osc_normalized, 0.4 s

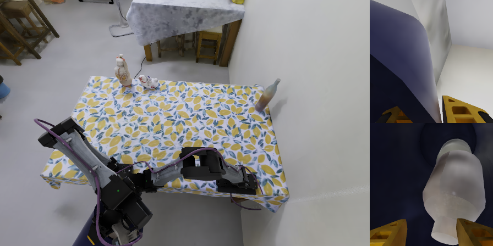R -217 186 83, -89 34 -32, 45 47 -76, 42. L -261 216 192, -73 52 -45, -38 24 89, 11. Camera -191 -48 842, 51 2 -86, 7 -100 2

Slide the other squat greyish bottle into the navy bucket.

[0.153, -0.125, 0.080, -0.031, -0.016, -0.003, 0.09, 0.002, -0.001, 0.000, -0.006, -0.002, -0.010, 1.00]
